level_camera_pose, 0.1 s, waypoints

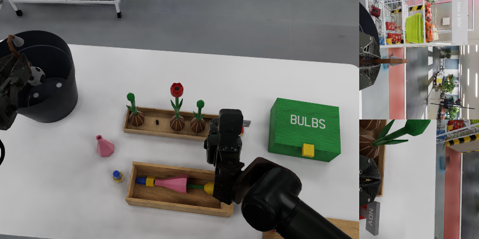R 110 787 372, 4 58 81, 100 0 -5, 0. L -341 551 408, 12 19 98, 99 0 -12, 8. Camera 831, 0 90 43, 100 0 0
R527697343504558581600500495000 L415638352512519598599500488008

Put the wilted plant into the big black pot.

R527697343504557582600501494000 L405638357508517598600500492005
